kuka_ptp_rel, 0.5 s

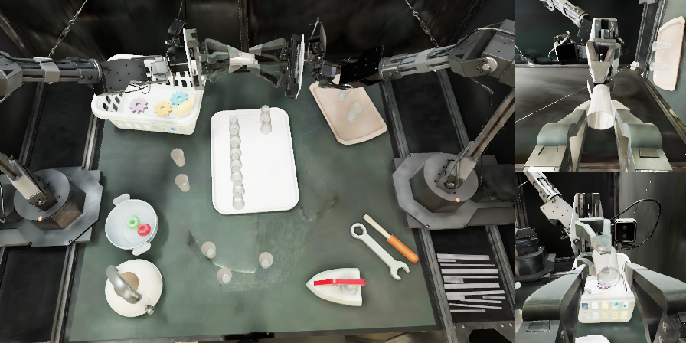R joints -41 9 37 143 62 -158, 243 -21 253, 15 98 15, 99 -15 1, 45. L joints 41 6 34 -134 50 58, 246 15 251, 18 -98 -1, -1 1 -100, 32. Camera -295 -3 842, 41 -2 -91, -5 -100 0

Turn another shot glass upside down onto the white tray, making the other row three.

R: PTP_REL {A1 -0.11, A2 0.14, A3 -0.01, A4 -0.04, A5 0.26, A6 -0.20}
R: GRIP(40.6)
L: PTP_REL {A1 -0.15, A2 0.12, A3 -0.04, A4 -0.08, A5 -0.16, A6 0.04}
L: GRIP(26.2)
